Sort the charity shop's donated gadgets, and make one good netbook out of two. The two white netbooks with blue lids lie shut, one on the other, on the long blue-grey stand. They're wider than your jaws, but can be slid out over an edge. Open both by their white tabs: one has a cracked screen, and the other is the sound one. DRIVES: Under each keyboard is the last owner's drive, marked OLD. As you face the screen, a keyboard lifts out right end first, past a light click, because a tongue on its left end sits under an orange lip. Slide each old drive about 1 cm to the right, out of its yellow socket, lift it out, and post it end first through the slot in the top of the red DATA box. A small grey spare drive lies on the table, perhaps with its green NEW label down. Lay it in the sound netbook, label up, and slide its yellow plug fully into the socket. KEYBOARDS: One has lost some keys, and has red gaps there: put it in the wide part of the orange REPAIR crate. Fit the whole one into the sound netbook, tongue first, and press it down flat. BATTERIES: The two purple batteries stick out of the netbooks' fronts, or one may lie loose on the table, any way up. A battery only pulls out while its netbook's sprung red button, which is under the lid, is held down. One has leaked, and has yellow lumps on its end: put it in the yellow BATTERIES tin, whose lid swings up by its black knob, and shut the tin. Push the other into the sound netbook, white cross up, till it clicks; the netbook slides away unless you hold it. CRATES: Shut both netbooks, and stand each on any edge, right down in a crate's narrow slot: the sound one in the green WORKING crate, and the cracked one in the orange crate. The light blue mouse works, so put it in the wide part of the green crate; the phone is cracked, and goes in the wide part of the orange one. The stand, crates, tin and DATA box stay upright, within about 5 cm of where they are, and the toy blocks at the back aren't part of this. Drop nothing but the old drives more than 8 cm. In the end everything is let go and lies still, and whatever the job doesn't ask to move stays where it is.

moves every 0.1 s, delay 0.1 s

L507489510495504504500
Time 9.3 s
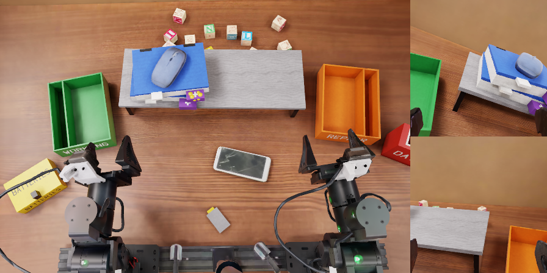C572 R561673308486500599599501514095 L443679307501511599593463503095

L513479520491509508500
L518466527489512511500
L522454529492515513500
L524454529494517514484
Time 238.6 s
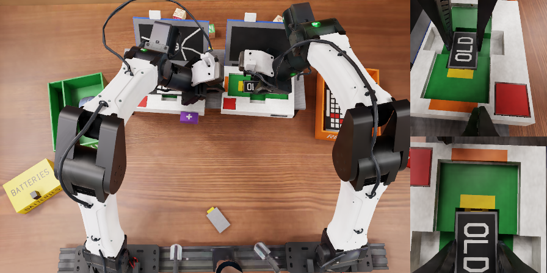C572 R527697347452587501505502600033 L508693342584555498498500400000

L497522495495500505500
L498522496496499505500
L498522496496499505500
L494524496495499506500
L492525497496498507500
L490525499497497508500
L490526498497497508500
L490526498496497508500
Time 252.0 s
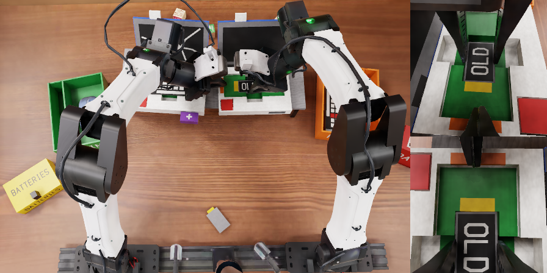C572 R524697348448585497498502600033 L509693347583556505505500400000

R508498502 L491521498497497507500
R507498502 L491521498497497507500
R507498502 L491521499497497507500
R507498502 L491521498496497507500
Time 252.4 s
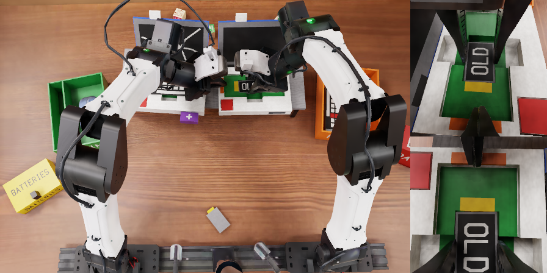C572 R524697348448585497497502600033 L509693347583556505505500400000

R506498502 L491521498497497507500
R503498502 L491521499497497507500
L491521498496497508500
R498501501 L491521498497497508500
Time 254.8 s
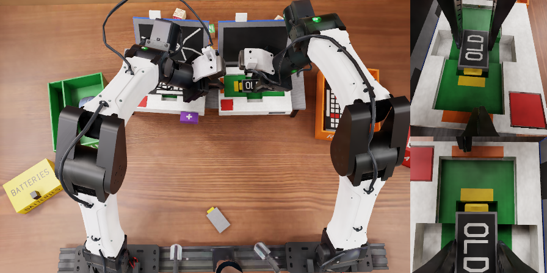C572 R526696348448585498498502600033 L507693344582558501506494400000

R505470499507501500490 L487456500508499499500
R511456496511502499490 L486447491506498499500
R525457491510504493490 L487448487502494501500
R538468486506507487490 L491456487499492503500
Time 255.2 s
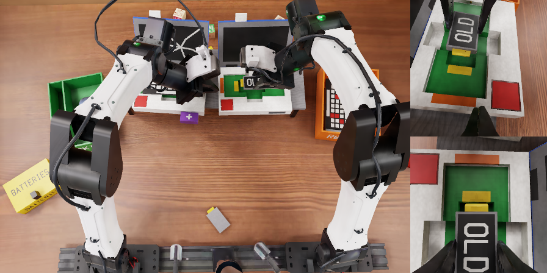C572 R527689348449586503499496600033 L503688341581559499507489401000

R539487486501507485490 L494470488495491504500
R542500485497508483490 L496482483490490505500
R545503482496509481490 L498485479488489506500
R541500483497508483490 L500483479490491505500
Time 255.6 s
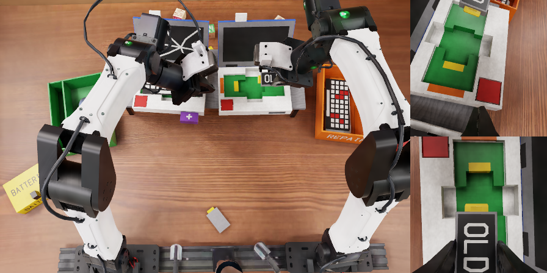C572 R538682344461592509504492600033 L501683337577563500517480403000

R544496482499509482490 L501480479491490505500
R546496481498510480490 L500480478489489505500
R540498482498509483490 L499482480491490504500
R542500482498510482490 L500482482491490504500
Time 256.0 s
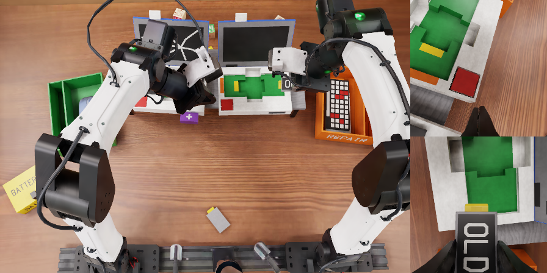C572 R549680341478597510509492599033 L502683330573568497527467410000

R546502479497510482490 L499483481489490505500
R545501479497510482490 L500483481490490505500
R547501479497510481490 L500482479492489505540
R548501478497510480490 L500481475492487506540
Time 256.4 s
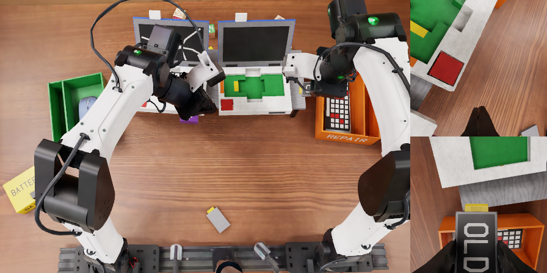C572 R561680337495599510516491598033 L502683325569572493538456419009

R543502479497509482490 L500482476493488506538
R545501478497510481490 L500483477492487507517
R547501477497510480490 L498486476491486508508
R544501478498510482490 L498487478492487507500
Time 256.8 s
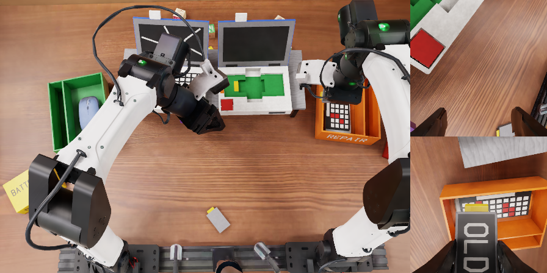C572 R572680332512599508522489597033 L503682317563577491550451429055

R546500478498510481490 L498486479493486507500
R547500477497510480490 L498486478492485507500
R544500480498509481490 L498486479493486506500
R545500480498509480490 L498486478493485507500
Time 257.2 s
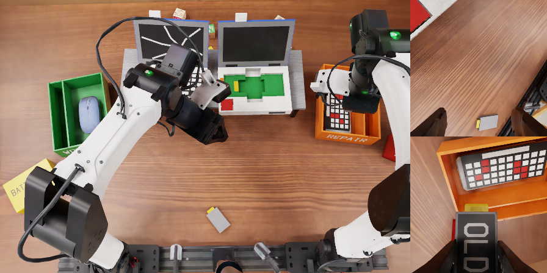C572 R585680327529596503528488595033 L504682310558581489563448442055

R547499479498510479490 L498487476493483508500
R543498480499509481490 L497487478495484507500
R544497479499509480490 L497488478495483507500
R546497477498509478490 L496490477495482508500
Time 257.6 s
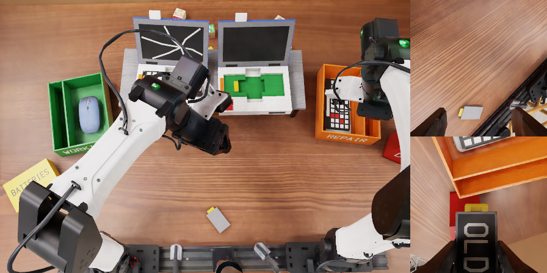C572 R597680323545589499533484593033 L504682303552585489574449456055

R541497478498509480490 L497492479495484508500
R543497477497509480490 L496496480496482507500
R545496477497509479490 L496500481496481507500
R541495477497508480490 L496499484498483506500
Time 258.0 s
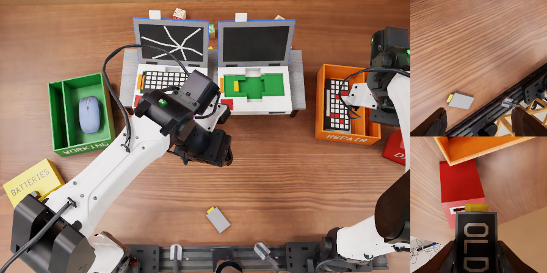C572 R608681319559580495537478590033 L505683295545588488584453472055

R538498477495507481490 L497501486499479506500
R536501478494507482490 L497505486500476506500
R528510481491505489490 L497510484500473507500
R519519485488502495490 L496513485500471508500
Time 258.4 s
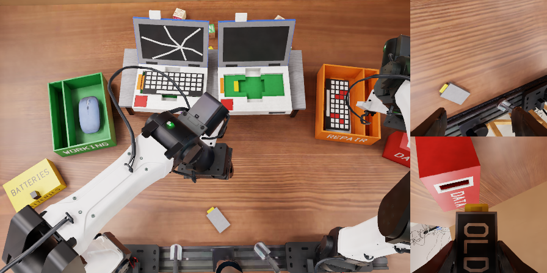C572 R619681315570570489541472587033 L505688288540591492591460490055

R511519490489500498490 L496516485499469508500
R506517490490500499490 L495517486499468508500
R505510490493500498490 L496517487500468508500
R504508491494500498490 L496517488501468508500
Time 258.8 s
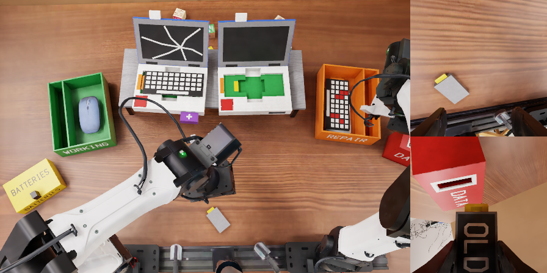C572 R622684314571569485542476588033 L505697281531595496594469515055

R504508490494500498490 L497515490501470507500
R504508490494500498490 L496513493501472506500
R504506492495500498490 L497510496502476504500
R503503496497500498490 L497506500502483503500
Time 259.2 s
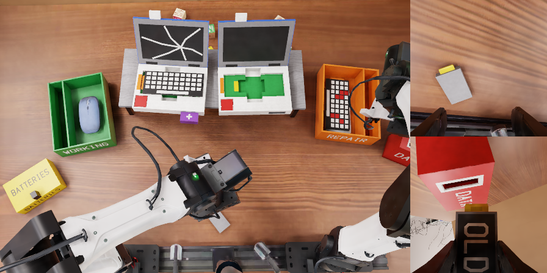C572 R622685313571568483541478588033 L505704275523597501590478539055

R502501498 L497506500502485503500
L498505500502488503500
L498506499502489503500
L498505500502490502500
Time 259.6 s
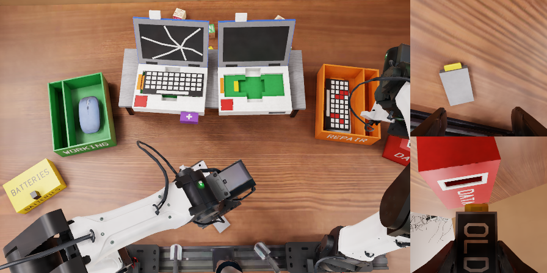C572 R623685312572567482541480589033 L505707273519598503584482551055

L499504500503491502500
L499504500502491502500
L499504500502492502500
L499501501503494501500
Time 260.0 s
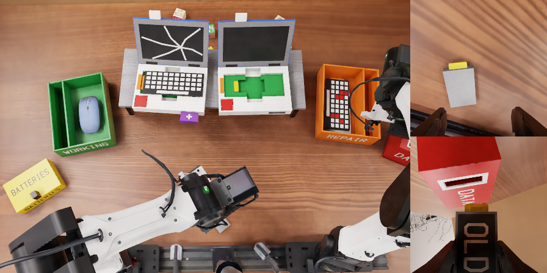C572 R623686312572567482541480589033 L505709272516599504580485557055

L499499502503496501500
L499497504503497500500
L499497505503498500500
L499497505503499500500
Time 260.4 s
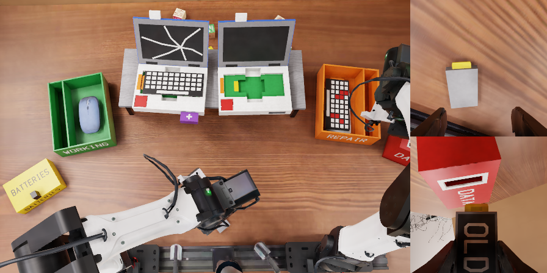C572 R623686312572567482541480589033 L504710271515599504578486560055

L499497505503499500500
L500497504
L500497503
L501497502
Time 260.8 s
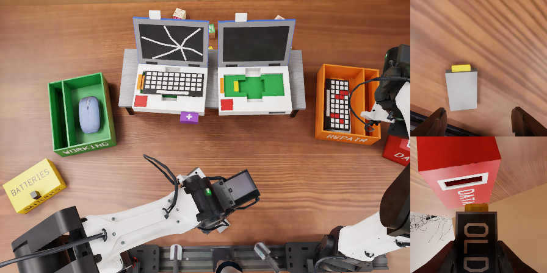C572 R623686312572567482541480589033 L504710272514599506578485561055

L501497501
L501497501
L501497500
R500505500499501501490 L501497500
R500509499498501502490 L501497500
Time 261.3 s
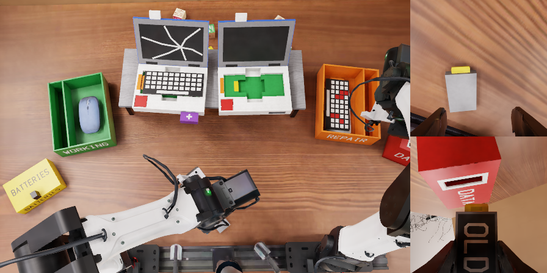C572 R623686312572567482541480589033 L504710272514599506578485561055

R500508500 L501498500
R500508499499501502490
R500508500499501503490
R500509499499501503490
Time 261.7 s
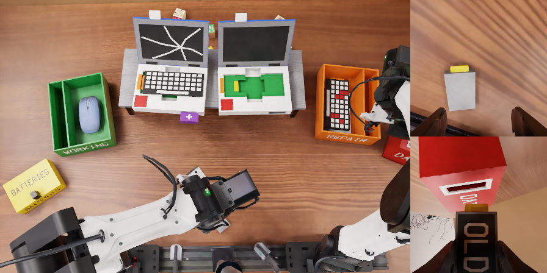C572 R624688311572567480542482589033 L504710272515599507578484561055

R499511500498501503490
R499510500498501503490
R499511500498501503490
R499507500
